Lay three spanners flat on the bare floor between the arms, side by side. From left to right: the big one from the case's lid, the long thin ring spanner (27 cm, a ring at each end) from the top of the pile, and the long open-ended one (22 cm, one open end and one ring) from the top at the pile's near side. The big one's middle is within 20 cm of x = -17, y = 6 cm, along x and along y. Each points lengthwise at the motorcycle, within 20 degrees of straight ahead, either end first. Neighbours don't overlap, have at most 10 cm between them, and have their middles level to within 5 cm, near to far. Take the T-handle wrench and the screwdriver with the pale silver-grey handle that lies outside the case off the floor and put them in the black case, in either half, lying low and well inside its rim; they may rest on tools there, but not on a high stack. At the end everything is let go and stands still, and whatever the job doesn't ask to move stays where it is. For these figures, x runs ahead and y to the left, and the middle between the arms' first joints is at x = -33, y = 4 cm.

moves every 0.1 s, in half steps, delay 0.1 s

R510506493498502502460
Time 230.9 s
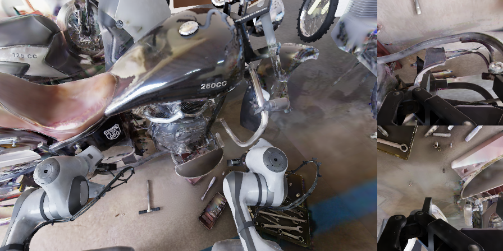C550 R563689355499588547400503493089e557643205 L407686347498588548400500495089e428644198

R521512485496504502460
R540524472490510505460
R559534458486516507460
R578546443479524511465
R592554434473532512474
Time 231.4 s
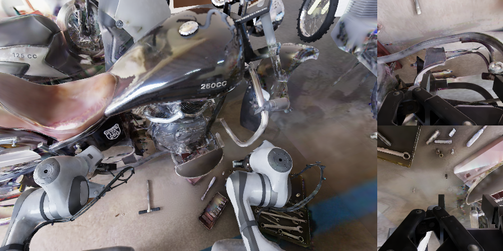C550 R567692352499590543400499498051e555643205 L407686347498588548400500495089e428644198

R609566421467546514485
R620576413461558516494
R630588406457574517500
R634596404455586517500
R634602404459594515500
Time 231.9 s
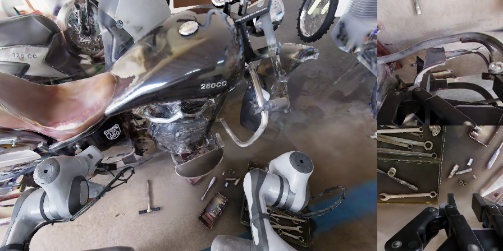C550 R587705338499597524405492531031e546640209 L407686347498588548400500495089e428644198

R632604406463598514500
R628610410469602510500
R628614416476602506500
R621620424482598503500
R615624425488594501500
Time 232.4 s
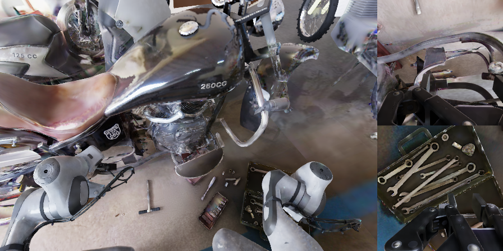C550 R611725321499600505442496581031e539628227 L407686347498588548400500495089e428644198

R603624432490584501500
R594622438492576499500
R582616445494566500500
R573612453496556500500
R563602458496546500500
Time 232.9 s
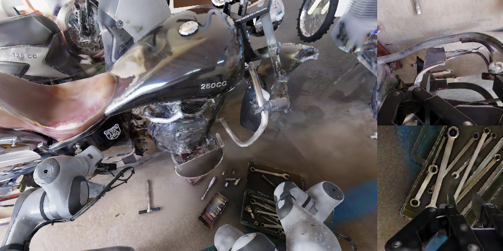C550 R628746309499600502487498599031e548620246 L407686347498588548400500495089e428644198

R554596463496538500500
R544584473498530500500
R539574480498524500500
R531560488498518500500
R524550494498512500500
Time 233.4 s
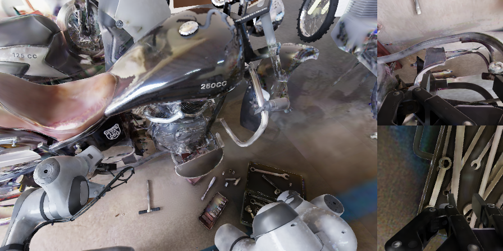C550 R636763303499600500507500600031e562617260 L407686347498588548400500495089e428644198

R518536499500508500500
R512526503
R510514505
R508506505
R508500505
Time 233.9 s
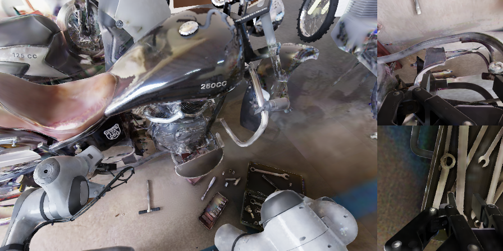C550 R637769302499600499511501599031e568618267 L407686347497588548400500495089e428644198

R508498505
R508496505
R506498502
R504498502
hold
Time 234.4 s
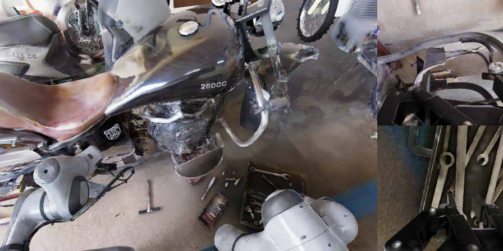C550 R638769302499600499511501599031e569618268 L407686347497588548400500495089e428644198

hold
R498508502
R496518504
R494532504
R492540501500496500500
R492540499
R494534498
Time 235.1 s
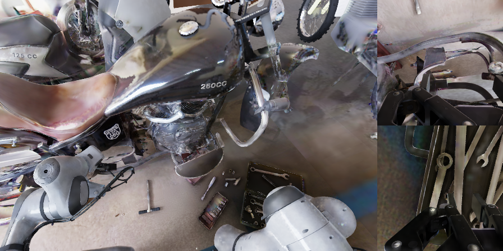C550 R638772303499600500511500599031e571619271 L407686347497588548400500495089e428644198

R496522498
R498512498
R498504500
hold
R498502502
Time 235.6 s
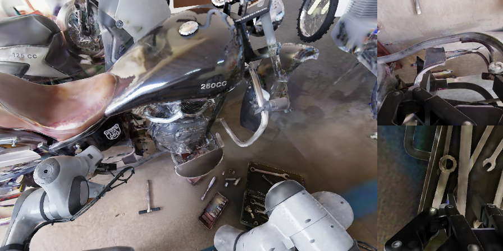C550 R637776302499600499510501599031e574620275 L407686347497588548400500495089e428644198

R498508502
R498510502
R498512502
R498512502
R498510502
R498510504
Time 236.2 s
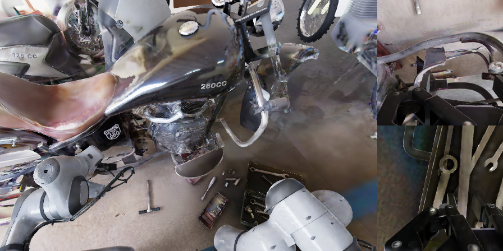C550 R637777302499600499510501599031e575620276 L407686347497588548400500495089e428644198

R498510504
R498510506
R498510506
R498510506
R498512506
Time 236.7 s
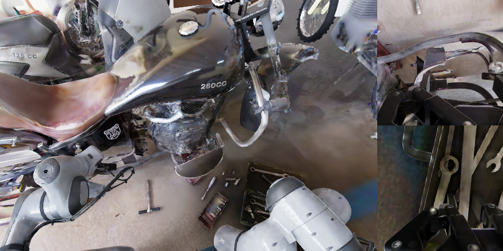C550 R637779302500600500510500599031e576621278 L407686347497588548400500495089e428644198

R500500500
hold
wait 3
R500498500
hold
hold
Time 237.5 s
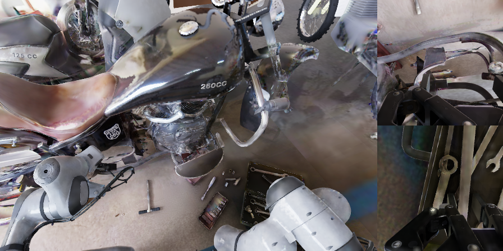C550 R637779302500600500510500600031e576621278 L407686347497588548400500495089e428644198

hold
hold
R500498500500502500470
R498498500500502500470
R498498500500504500473
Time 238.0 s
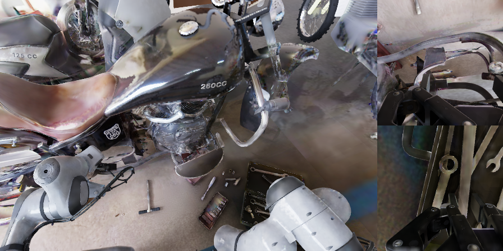C550 R638779302500600500509500600022e576621278 L407686347497588548400500495089e428644198

R496500500500504500484
R496500498500504500486
R496500498500504500486
R496500498500504500486
R496500498
R496500498
R496500500
R496500500
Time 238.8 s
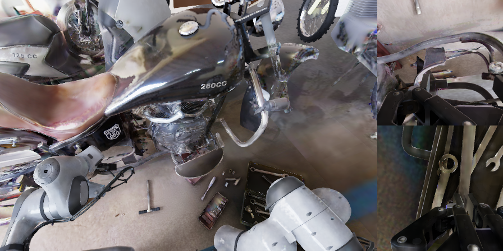C550 R638779302500600500510500600014e576621278 L407686347497588548400500495089e428644198

R496500500
R496500500
R496500500
R496500500
R496500500
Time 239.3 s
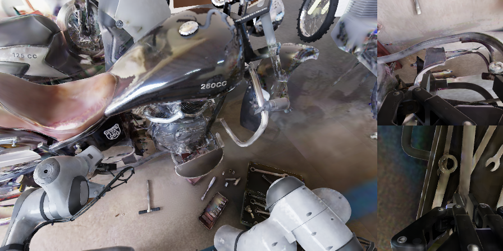C550 R638779302500600500511500599014e576621278 L407686347497588548400500495089e428644198

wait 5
R496486500
R496472500
R498446500
R502420500502500502490
R487396511504494502490
R473380522504490502490
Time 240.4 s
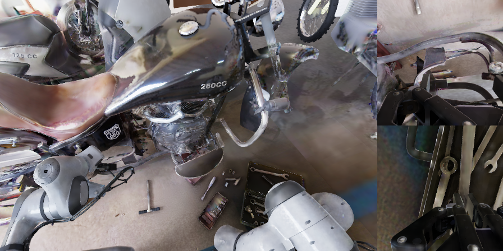C550 R637774302500600498509502600014e572620272 L407686347497588548400500495089e428644198

R433390548504482502490
R397408568504476504490
R364438586502466506490
R348460597500458506490
R339476602495452508490
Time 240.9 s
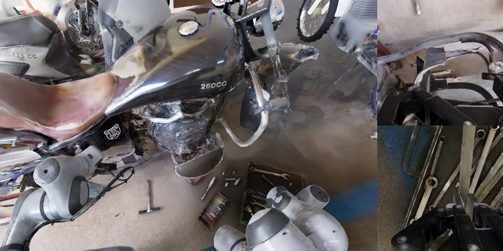C550 R622760312499600498494502600014e557617256 L407686347497588548400500495089e428644198

R339482604495448508490
R337484602493446510490
R337484600493442510490
R332484592494440508490
R326484583494436508490
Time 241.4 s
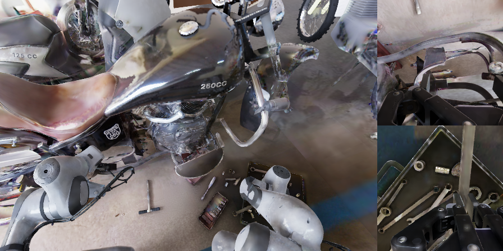C550 R593759330498600493460506591014e554618253 L407686347497588548400500495089e428644198

R321484567496434506490
R316486554496432506490
R314486526498430506490
R311486502497430508490
R311486478501430508490
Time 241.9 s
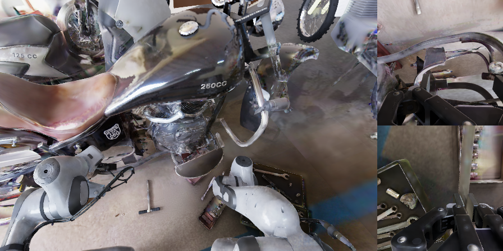C550 R560759339503600491427508567014e554618254 L407686347497588548400500495089e428644198

R312486460503430508490
R313484452505434508490
R313482452507436508490
R318488458509442511490
R324496463509446511490
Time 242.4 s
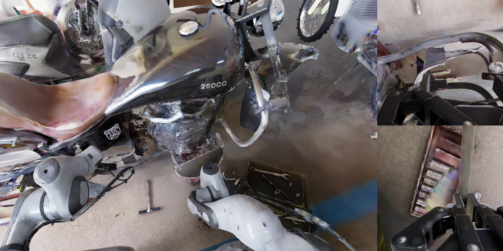C550 R527759331505600494406507533014e554618250 L407686347497588548400500495089e428644198

R338514464505454510490
R348530462503460510490
R368552468499468510490
R380568472497474508490
R403580480494480508490
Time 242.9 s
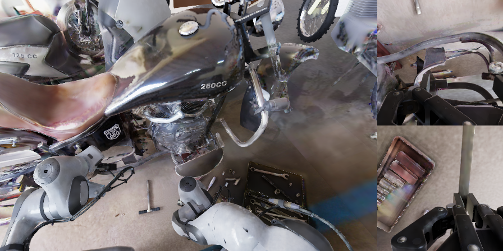C550 R503763324503600503400503506014e552618254 L407686347497588548400500495089e428644198

R423586487494484506490
R442584496494490506490
R454578503494494504490
R463566508494498504490
R465556510494500504490
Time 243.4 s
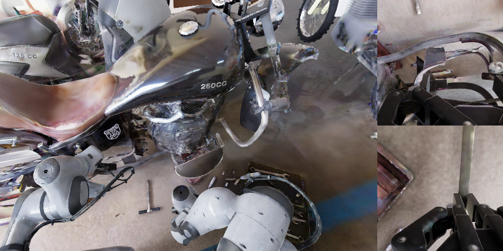C550 R496776320502600502400502496014e542618273 L407686347497588548400500495089e428644198

R469540512496500504490
R473528514
R477516517
R479508517
R479504515
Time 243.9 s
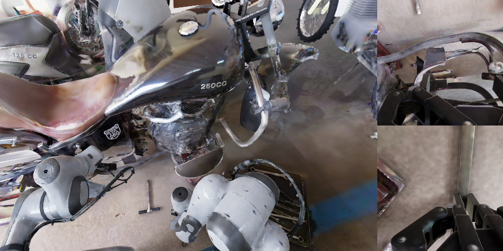C550 R494783320501600500400501496014e538621284 L407686347497588548400500495089e428644198

R479502515
R483502511
R485502509
R486500507
R488500507
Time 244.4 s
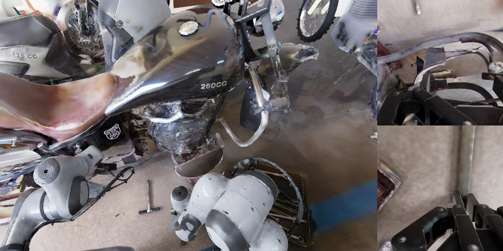C550 R493783321501600500400501496014e537621285 L407686347497588548400500495089e428644198

R488500507
R488500505
R488500505
R488500505
R488500505
R488500505
R490502505
R492502503
R496502502
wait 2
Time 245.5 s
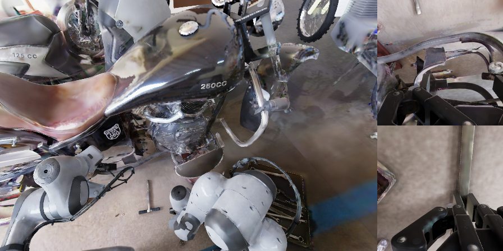C550 R492783321500600500400500496014e537622286 L407686347497588548400500495089e428644198

hold
hold
R500500500500502500514
R500498500500502500511
R500498500500500500511
hold
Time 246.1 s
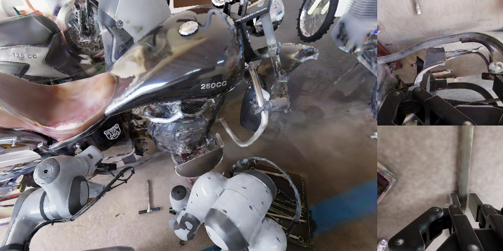C550 R492783322500600500400500496024e537622286 L407686347497588548400500495089e428644198

R500486498
R502474498
R504448498498502500500
R510426499500502498500
R536402506500508496500
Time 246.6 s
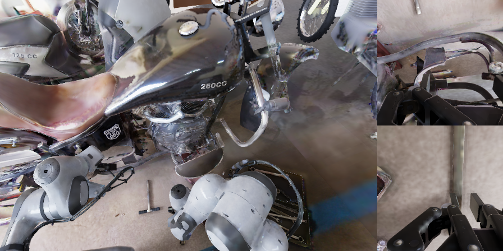C550 R490781322499600499400499500025e538621282 L407686347497588548400500495089e428644198

R559388514500512494500
R601394524499522492500
R634406531497530492500
R672436533493544492500
R692460532489552491500
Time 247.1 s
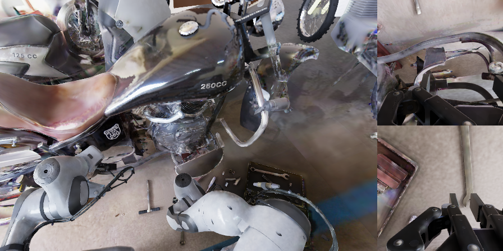C550 R501765327502600497401502515025e547617263 L407686347497588548400500495089e428644198

R698480531484560493500
R698490531482564493500
R694494534482570493500
R690496538484574493500
R686496532488578495500
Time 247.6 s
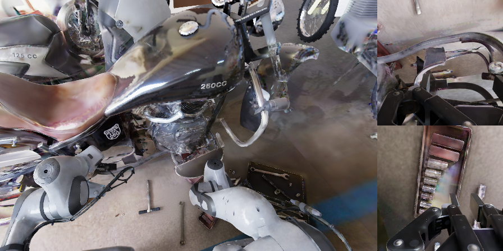C550 R536761336501599489416507554025e552617257 L407686347497588548400500495089e428644198

R685500526488580495500
R684502502492582497500
R684504480496582498500
R679502455500580496500
R676502441504578494500
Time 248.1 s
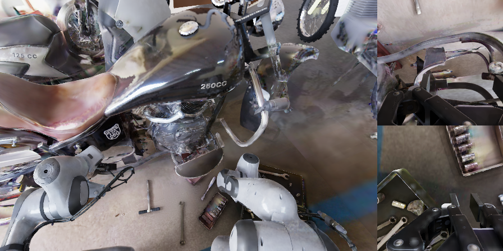C550 R571761339496599488455509589025e553617261 L407686347497588548400500495089e428644198

R666500436508572493500
R657502430511566491500
R641502431511556491500
R629502432511548491500
R614506439507540490500
